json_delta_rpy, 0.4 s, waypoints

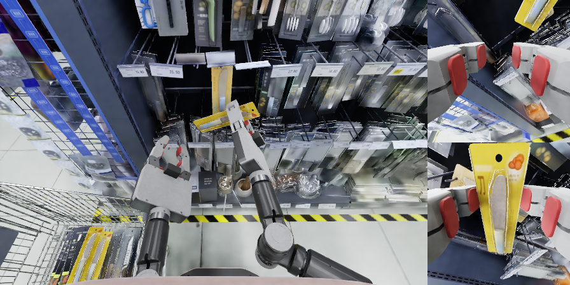R 604 -70 976, 99 11 -9, -2 -47 -88, 62. L 513 154 917, 97 6 -23, -10 -77 -63, 49. Base. Camera 80 1 1452, 64 2 -77, 1 -100 -2

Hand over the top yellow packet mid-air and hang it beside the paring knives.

{"right": {"position": {"x": 26.1, "y": -14.5, "z": 19.3}, "rotation": {"roll": -24.0, "pitch": -1.0, "yaw": 8.7}, "grip": 0.58}, "left": {"position": {"x": -65.2, "y": 107.9, "z": -33.2}, "rotation": {"roll": -19.8, "pitch": 9.4, "yaw": 14.6}, "grip": 1.00}}
